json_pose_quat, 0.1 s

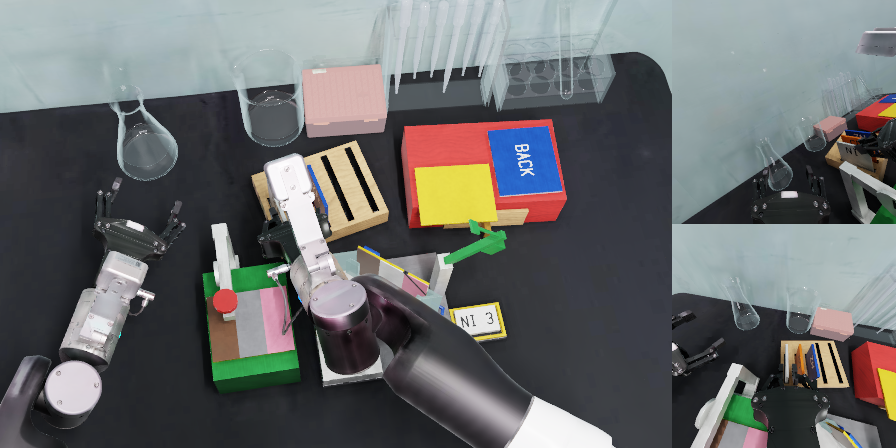R 568 81 97, 79 26 -56, 32 -95 0, 15. L 579 251 128, 96 -26 -8, -27 -89 -36, 69. Camera 96 35 1084, 42 -2 -91, -4 -100 0
{"right": {"position": [0.568, 0.081, 0.097], "rotation": [0.075, -0.871, -0.143, -0.464], "gripper": 0.015}, "left": {"position": [0.579, 0.251, 0.128], "rotation": [0.035, -0.697, 0.230, -0.678], "gripper": 0.069}}

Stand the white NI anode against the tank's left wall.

{"right": {"position": [0.570, 0.082, 0.085], "rotation": [0.075, -0.871, -0.144, -0.463], "gripper": 0.016}}
